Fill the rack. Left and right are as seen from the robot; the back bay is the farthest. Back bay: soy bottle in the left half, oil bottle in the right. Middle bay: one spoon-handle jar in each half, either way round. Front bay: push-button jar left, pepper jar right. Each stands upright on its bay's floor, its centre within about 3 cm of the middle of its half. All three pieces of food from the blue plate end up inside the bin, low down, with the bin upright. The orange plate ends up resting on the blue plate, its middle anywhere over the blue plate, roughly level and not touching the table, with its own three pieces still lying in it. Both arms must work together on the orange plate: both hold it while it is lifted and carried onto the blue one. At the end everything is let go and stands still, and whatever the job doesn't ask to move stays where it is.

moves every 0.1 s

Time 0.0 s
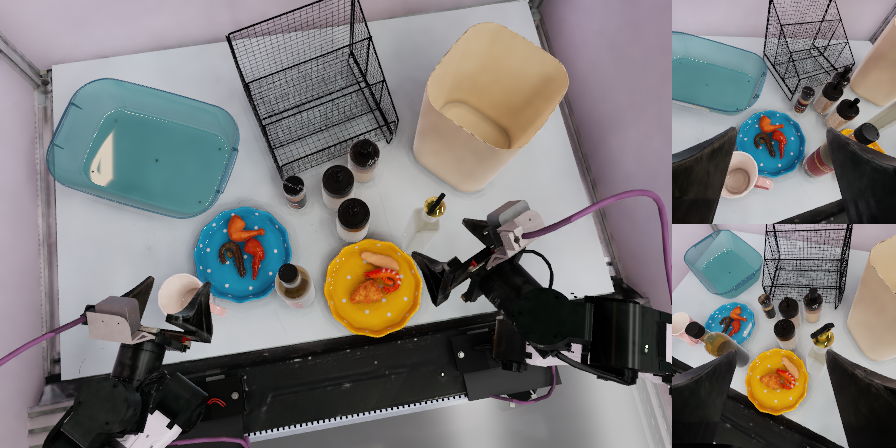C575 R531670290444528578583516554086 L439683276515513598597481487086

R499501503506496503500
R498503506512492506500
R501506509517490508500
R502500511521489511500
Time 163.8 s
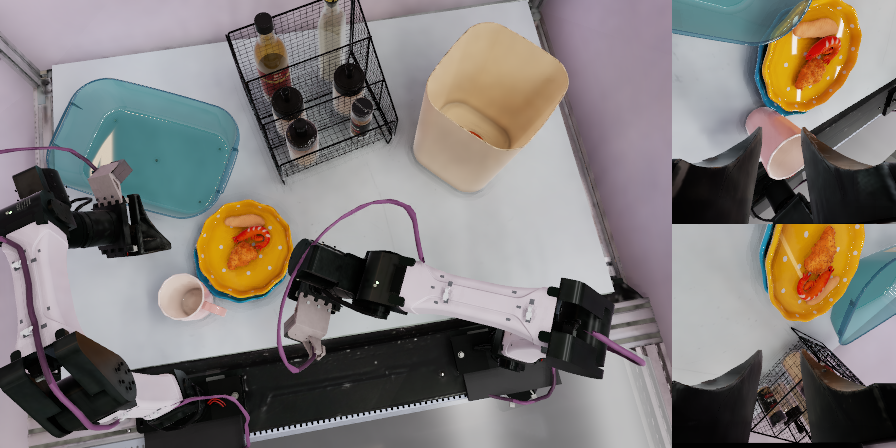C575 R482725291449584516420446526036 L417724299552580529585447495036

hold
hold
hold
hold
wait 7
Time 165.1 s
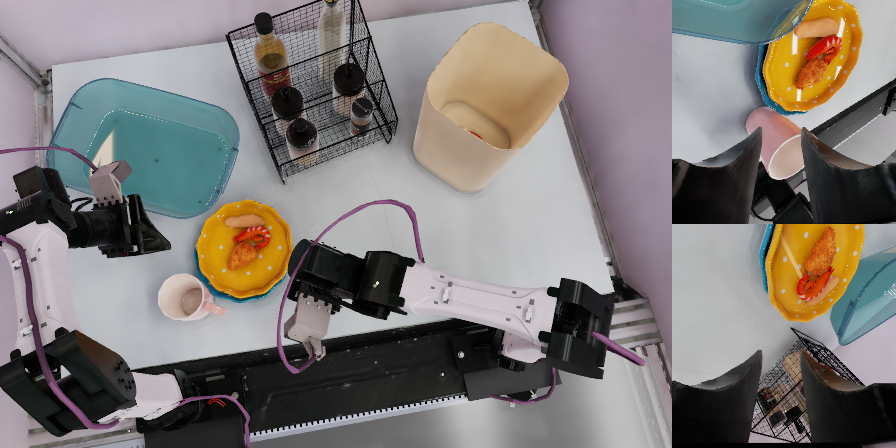C575 R482725291449584516420446526036 L417724299552580529585447495036

done
